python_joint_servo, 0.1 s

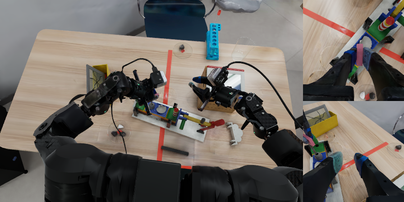R joints 32 49 -55 77 43 33 6, 356 -73 203, 48 82 -32, 86 -50 -1, 17. L joints -33 -37 47 95 -47 -25 58, 307 51 159, 26 -51 -82, -90 -43 -1, 8. Camera -6 22 863, 38 5 -92, 13 -99 0
right.servo_j([0.560, 0.854, -0.951, 1.340, 0.744, 0.582, 0.113])
right.gripper.move(0.017)
left.servo_j([-0.579, -0.638, 0.826, 1.663, -0.827, -0.434, 1.004])
left.gripper.move(0.008)

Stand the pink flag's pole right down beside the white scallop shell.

right.gripper.move(0.018)
left.servo_j([-0.576, -0.636, 0.826, 1.663, -0.820, -0.427, 0.997])
left.gripper.move(0.000)
